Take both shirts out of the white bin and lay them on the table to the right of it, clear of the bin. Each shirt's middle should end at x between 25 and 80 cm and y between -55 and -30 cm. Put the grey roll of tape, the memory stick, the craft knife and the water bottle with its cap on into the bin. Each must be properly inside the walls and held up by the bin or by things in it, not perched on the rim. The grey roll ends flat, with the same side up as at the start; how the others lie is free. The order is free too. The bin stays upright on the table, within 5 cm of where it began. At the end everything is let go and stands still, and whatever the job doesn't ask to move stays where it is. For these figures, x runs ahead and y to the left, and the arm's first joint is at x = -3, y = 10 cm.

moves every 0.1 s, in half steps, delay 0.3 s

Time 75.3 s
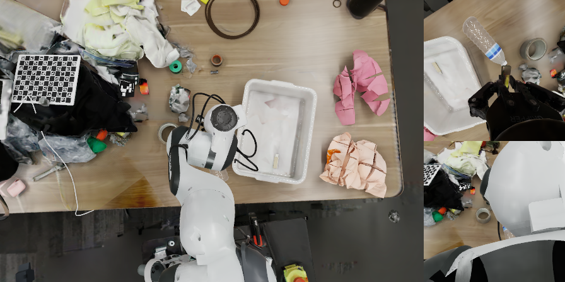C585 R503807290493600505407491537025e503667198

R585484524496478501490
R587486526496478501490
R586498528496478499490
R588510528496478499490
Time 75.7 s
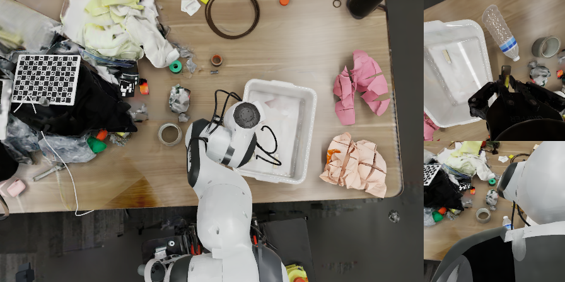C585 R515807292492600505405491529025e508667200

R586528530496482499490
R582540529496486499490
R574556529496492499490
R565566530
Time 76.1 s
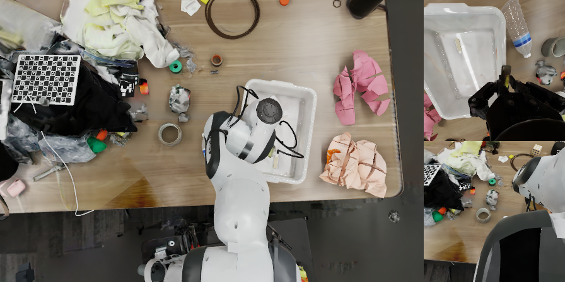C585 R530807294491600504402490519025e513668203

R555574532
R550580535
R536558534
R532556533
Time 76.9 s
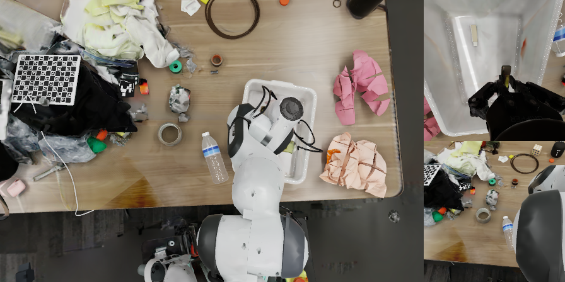C585 R545825295491600501402491515025e519680215

R511528527
R507526526
R507524526
R507522524
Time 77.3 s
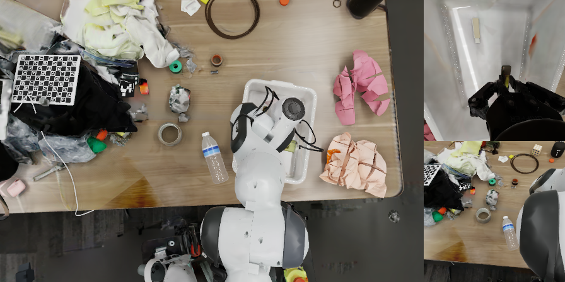C585 R548830296491600501402491515025e521684218

R507520524
R507520524
R507518524
R508512522
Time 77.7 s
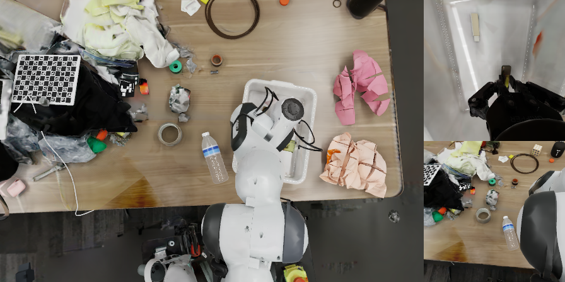C585 R548833296491600501402491515025e521686220

R506508522
R506502522
R503500523
R503498523
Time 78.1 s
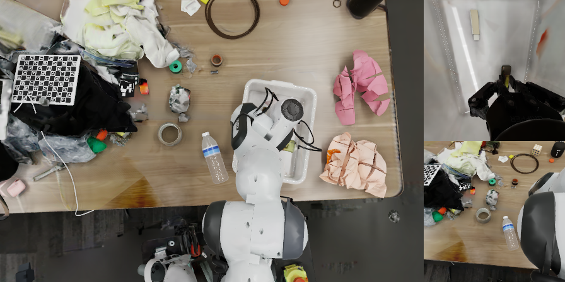C585 R548836297491600501402491515025e522688221

R504500521
R505500517
R504502511
R501502504
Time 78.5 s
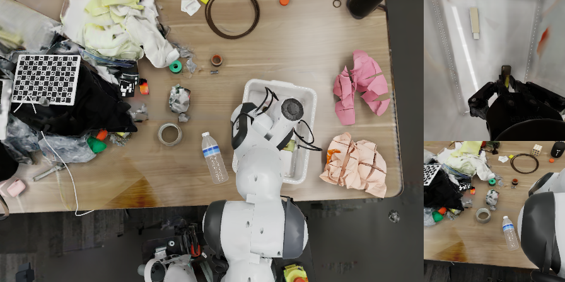C585 R549836298491600501402491515025e522689221

hold
hold
hold
hold
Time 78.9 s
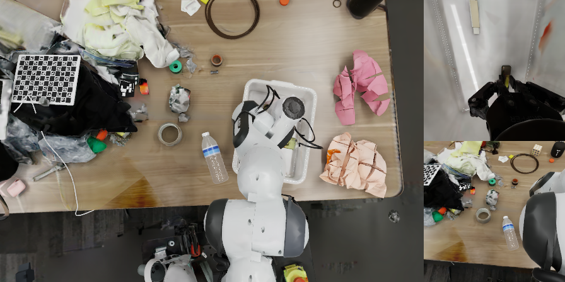C585 R549836300491600502402491515025e522690222

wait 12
R500496498500500500522
R500496500500500500522
R500494500500500500522
R500494500500500498514
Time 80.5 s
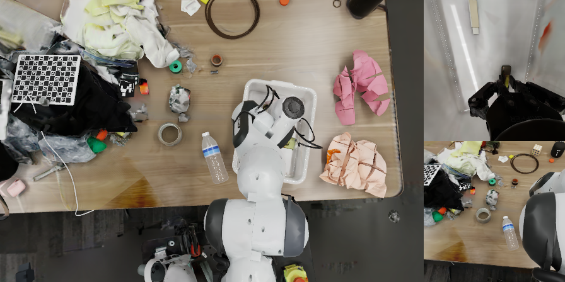C585 R549836299491600502402491515025e522690222

R494460499500500498505
R487428495
R467390491499496496500
R450364484499494496500
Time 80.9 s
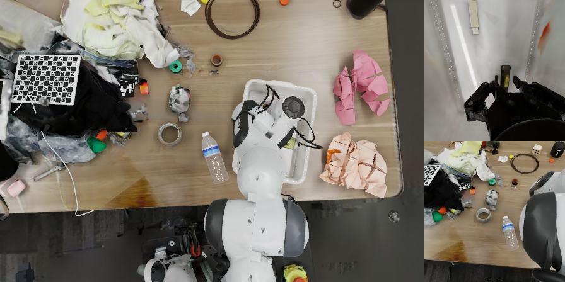C585 R549835300491600502402490515047e522688221

R433352476497492493500
R424352470497490493500
R421376465497492493500
R422402463497494493500
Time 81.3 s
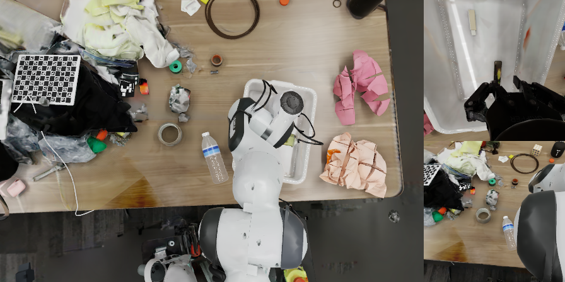C585 R542819301491600502401491512047e518680215

R424446464497496493500
R423482468497496493500
R424510472498496491500
R425526476500496490500
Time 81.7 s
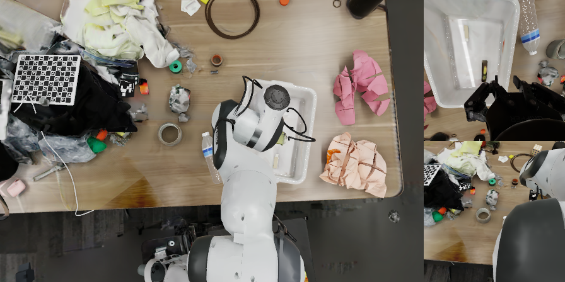C585 R529802299492600502401492507047e514669205

R426532485502496490500
R424536491504496491500
R426538493504496491500
R427542497504494491500
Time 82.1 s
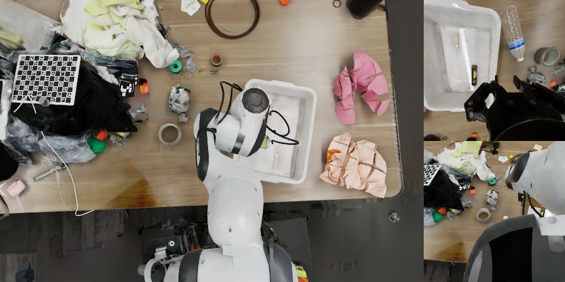C585 R517803295492600499400492505047e510667201

R429544500504494491500
R428546502504494489500
R426546501504496489500
R424546503504496489500
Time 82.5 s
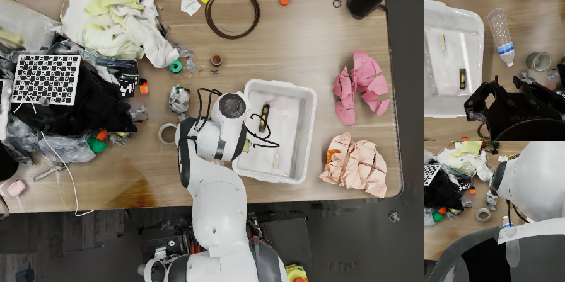C585 R503807292493600499400493502047e506668201

R423546507504496491500
R423546509506496491500
R428544514506496491500
R436542515506496491500
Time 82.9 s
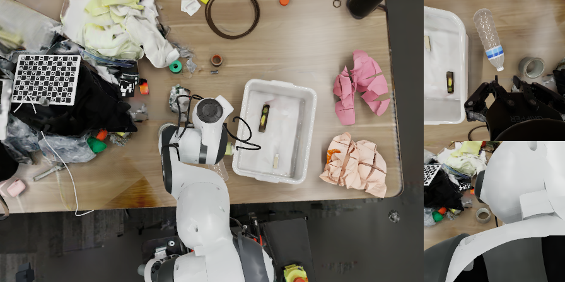C585 R489812288496600498400496499047e499670201

R447538518506496493500
R467530520506498493500
R475526521506498493500
R479524520506498493500
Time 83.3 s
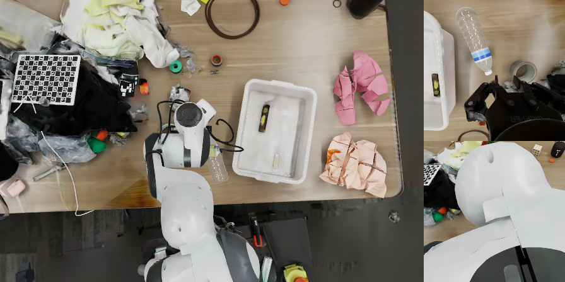C585 R478817286497600498400497497046e495673202

R478522520505498495500
R478522518505498495500
R480522518505500495500
R482522519505500495500
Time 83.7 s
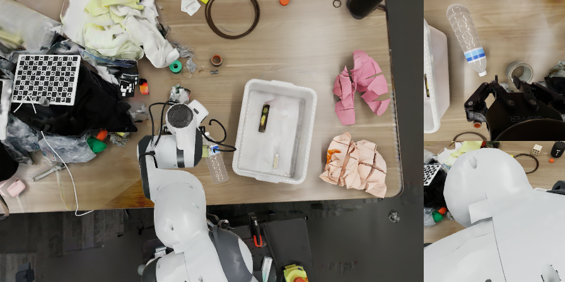C585 R474818286498600498400498495046e492675202

R482522519505500495500
R482522519505498495500
R486520518505500495500
R492518519505500495500
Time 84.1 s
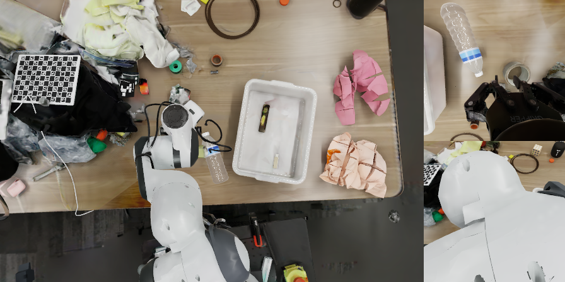C585 R471819286498600498400498495046e491676202

R496516520505500495500
R500514520507500495500
R500514520507500495500
R500514518505500495500
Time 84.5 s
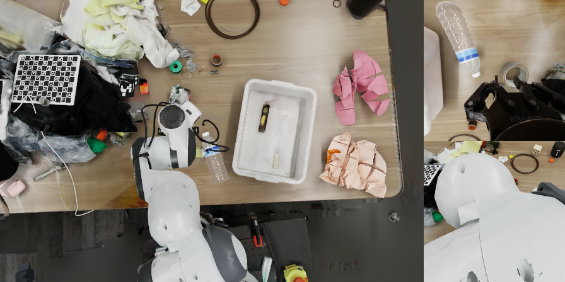C585 R470820286498600497400498495046e490677202

R499514514505500495500
R498510512
R498506508
hold
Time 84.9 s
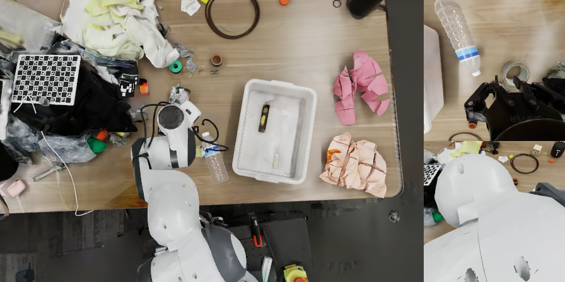C585 R470821287500600499400499495046e490677203

hold
R500496498
R502496498
R503496496
